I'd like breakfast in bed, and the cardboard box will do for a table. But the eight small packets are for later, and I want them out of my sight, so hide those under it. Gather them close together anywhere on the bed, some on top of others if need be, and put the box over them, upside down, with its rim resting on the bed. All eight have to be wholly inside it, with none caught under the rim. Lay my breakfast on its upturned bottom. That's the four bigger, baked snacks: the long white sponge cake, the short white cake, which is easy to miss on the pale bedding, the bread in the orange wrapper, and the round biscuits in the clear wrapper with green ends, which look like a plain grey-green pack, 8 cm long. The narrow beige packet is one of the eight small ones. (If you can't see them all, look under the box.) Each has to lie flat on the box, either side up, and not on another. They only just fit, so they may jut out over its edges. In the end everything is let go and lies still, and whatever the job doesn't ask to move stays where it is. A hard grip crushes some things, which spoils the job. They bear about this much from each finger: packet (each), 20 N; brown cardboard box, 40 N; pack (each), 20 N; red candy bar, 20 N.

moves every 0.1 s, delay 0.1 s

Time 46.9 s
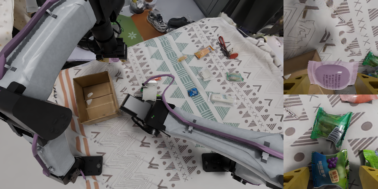C573 R510630285502583556600497500060 L476603317502600506600498501053

R545471548489523508495
R555478555486529511495
R557489553483532514495
R554496549481532516495
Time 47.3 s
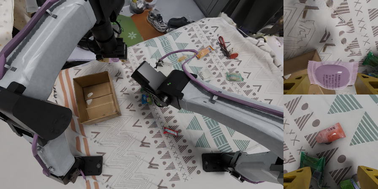C573 R528617308507588548594510467053 L476603317502600506600498501053

R550503547480532518495 L510505493499500500500
R549510545479531519495 L519510485498500501500
R548512543479530520495 L535518472495499502500
R546510541481528520495 L549523461493499502500
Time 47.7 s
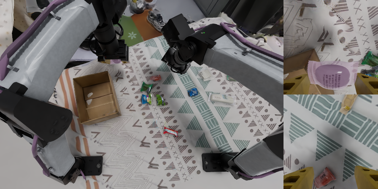C573 R543615326504593536577520439047 L481606313501600504600499501053

R539509536484524518495 L558527455492498503500
R534511530485520515500 L559529452491497504500
R524516517487513511500 L558532452491495504500
R517521509488508508500 L556539452489494505500
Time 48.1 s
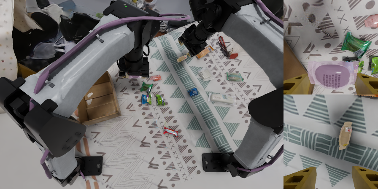C573 R555613343497595531557527422042 L501610299499600499600501497053

R509521497489504505500 L548552457489494506500
R503518495491502503500 L540559463490494506500
R502514494493502502500 L524553477493494504500
R502513496494502502500 L511547488495494503500
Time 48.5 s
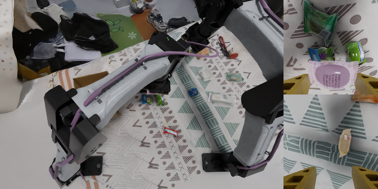C573 R557615343495596526554524420042 L517623285496600491600504497053

R502513497495501502500 L501535496496495503500
R501513497495501502500 L497526500497496503500
R502512497495501501500 L496520499497497503514
R503509498496501501500 L494518497496498504510
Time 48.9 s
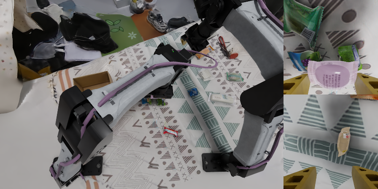C573 R557617342494597523554522419042 L519627285498600492600502499058

R502503499 L493515496496498505505
L492513496496498505500
R500497500 L491500496496498504500
R499498501 L490487496496499504500
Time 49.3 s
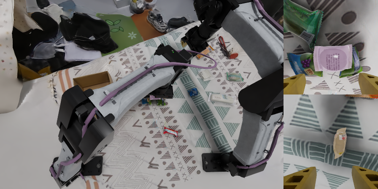C573 R558619342494598520553521418042 L519628285497600491600503500063

L474474500497499504500
L460464505498499503500
L438464507498499503500
L424463509
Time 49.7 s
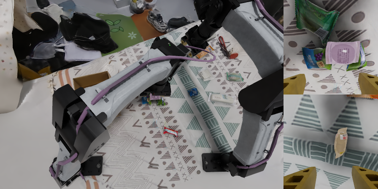C573 R558618342493598521553521418042 L511621287496599489600504503063

L419466508
L420472509501504502500
L423478509501505502500
L423480508500506502500
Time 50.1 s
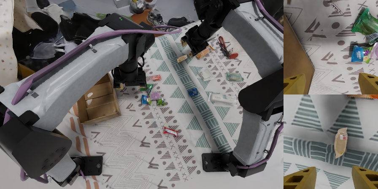C573 R558618342493598521553521418042 L483610293498600491600503507063

L426480508500506502500
L429480507500506502500
L442483503499507502500
L454486499499507502500
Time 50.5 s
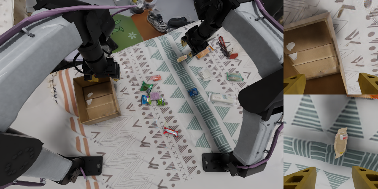C573 R558618342493598521553521418042 L463605298498600493600502508063

L474491496498507502500
L487492495499506502500
L495493495500505501500
L497493496500503501500
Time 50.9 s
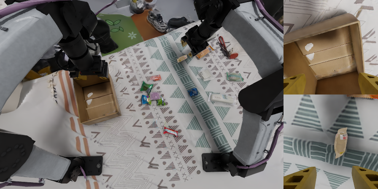C573 R558618342493598521553521418042 L457604298497600491600503504063

L497493496
L497493496
L497494497
L498495498
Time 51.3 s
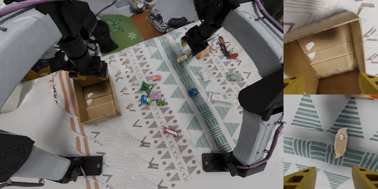C573 R558618342493598521553521418042 L457603297496600491600504502063

L499497499
hold
hold
hold
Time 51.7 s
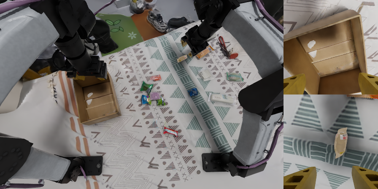C573 R558618342493598521553521418042 L457602296496600491600504502063

hold
R501510500500501501500
R501520500499502503500
R502537499499502505500
R502544500499503508500
R501537504502503507500
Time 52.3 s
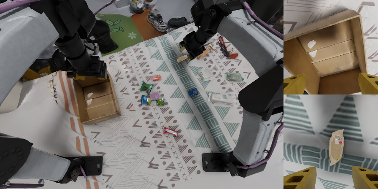C573 R558631339493599515552517416042 L457602296496600491600504502063

R500523510505503506500
R497508512506501505495
R497502508505501504495
R498500504503501503495
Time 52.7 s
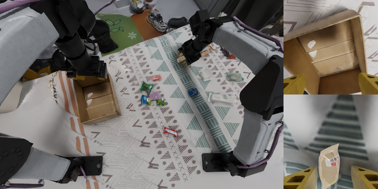C573 R558636342489598519550522416038 L457602296496600491600504502063

R500501500501501502495
R500500499500501502495
R501500498500501502495
R501499498500501501495
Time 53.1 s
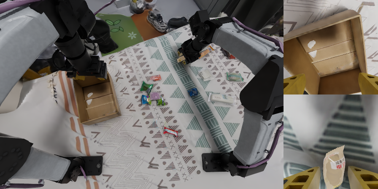C573 R558637342489597520550523416031 L457602296496600491600504502063

R501498499500500501495
R501498499500500501495
R501498499500500500495
R501498498500500500495
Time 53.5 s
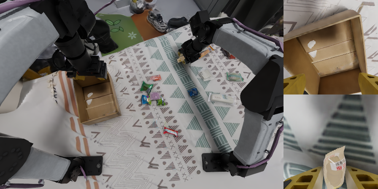C573 R558637342487597520549524416024 L457602296496600491600504502063

R501498498500500499495
R501498498499500499495
R501497499500500499495
R501497499500500499495
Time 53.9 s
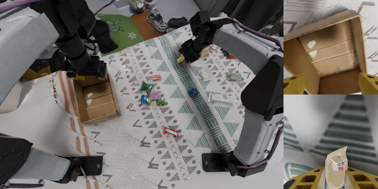C573 R558637342487597521549525416021 L457602296496600491600504502063

R501497499500500499495
R501486498500500499508
R500475498
R489463485500491499500
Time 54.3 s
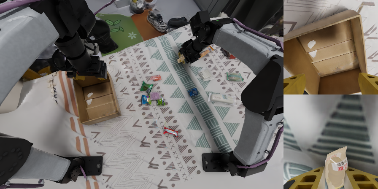C573 R559636340488598517549520415020 L457602296496600491600504502063

R477453476502481500500
R462459460503466501500
R449473445502453501500
R442491436500444501500
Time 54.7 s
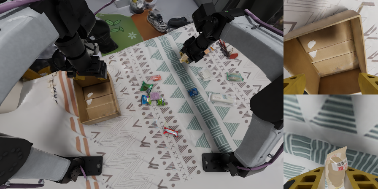C573 R553624330486598516566521428020 L457602297496600491600504502063

R441501436500439502500
R446503441501442504500
R449500445503445505500
R457500458504457506500
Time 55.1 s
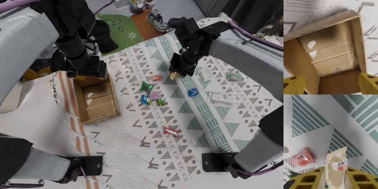C573 R537626308482598501595518473020 L457602297496600491600504502063

R463502469504468507500
R475502485504481506500
R484500496503489506500
R488497503504494505500
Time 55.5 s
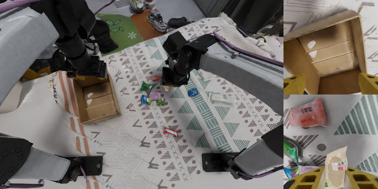C573 R531627299480598496598520496020 L457602297496600491600504502063

R489496504504495505500
R489496504503496505500
R490496503503496505500
R491496502502497504500
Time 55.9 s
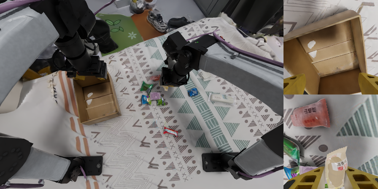C573 R530627300478598497598521499020 L457602297496600491600504502063

R493497501502498503500
R495498500
R497500500
hold
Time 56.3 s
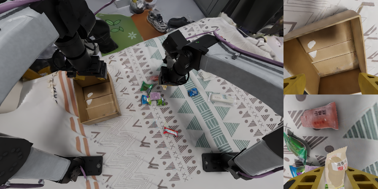C573 R528626300476597499597524501020 L457602297496600491600504502063

hold
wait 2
R501512499
R501523499
R501529499
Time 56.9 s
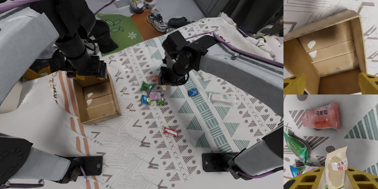C573 R528628300476597499597524501020 L457602297496600491600504502063

R499529502
R497522504
R497516504
R499514503499500499514 L511502494500507500500
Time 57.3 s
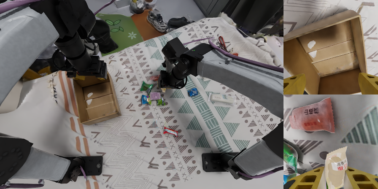C573 R528632300475597500597525502020 L457602297496600491600504502063

R500513501498500498510 L522504487500513499500
R501511500497500498500 L541508474500526499500
R501509499497500498500 L555509463500538498500
R502496500497500498500 L565508457502548497495
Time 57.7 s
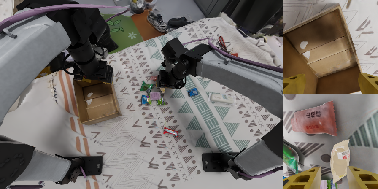C573 R528633300475597500597525502031 L467605290494599490598504481063

R502483500 L567507458503553495495
R517471499497512497509 L567509458503556495495
R532465495495524494509 L567510459502558495495
R549467491492540491515 L567511459501559495495
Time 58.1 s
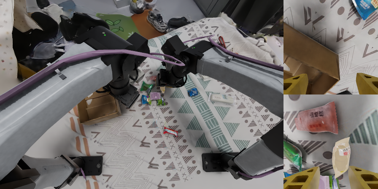C573 R529628299476597498597524496039 L490608276494600496572501430056

R561470492492553488510 L567513459501559496495
R566481491491561486515 L568516459500556497495
R566490488490564485510 L571518460500554497495
R564493487491563485511 L570517462500549497500
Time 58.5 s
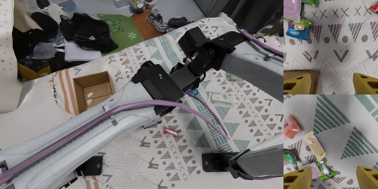C573 R545620297485599502584514448058 L513611261497600499520500402049

R564492488493561486506 L567515462500545497500
R556494490495549488500 L553516470499533498500
R548498491497537490500 L540518476499523499500
R532500493498523493500 L521514486498513500500
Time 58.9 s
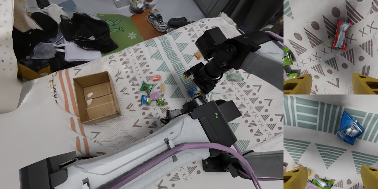C573 R561619295495600500550503413063 L532616250500600501480501402048

R520500494499514494500 L509510494498506500500
R513497497500508496500 L503505498499503500500
R511496498500506496500 L503504498
R510496498500505497500 L502504498
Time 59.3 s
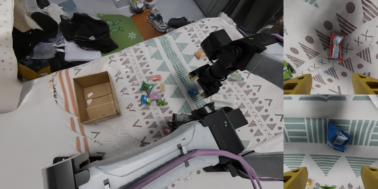C573 R563620294497600499543501410063 L534617249499600501476500403048

R510496498500504496500 L502504498
R509497498500503497500 L502503498
R507498498499502498500 L501503498
R504499498 L501503498
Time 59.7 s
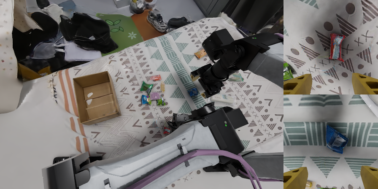C573 R566619294499600500540500408063 L534618249499600500475500403048

R502500498 L501502499
hold
hold
hold
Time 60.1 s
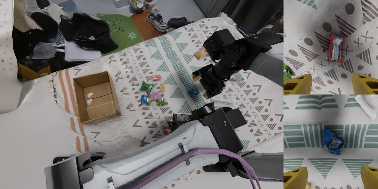C573 R566619293500600499539499408063 L534618249499600500475499403048

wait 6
R500510501500488500500 L500510499
R500520500500477500500 L500521498
R501536499500463500500 L499538497
R501547500500454500500 L497550496
R500547503501464501500 L500548497
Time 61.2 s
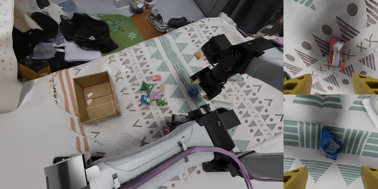C573 R567626291500600498562498421063 L534626248498600499475499403048

R499545507502476501500 L503541498
R498531509503487501495 L505524499500501498495
R498518509503493501495 L504511499500500498495
R498510507502496501495 L501505498500500499495
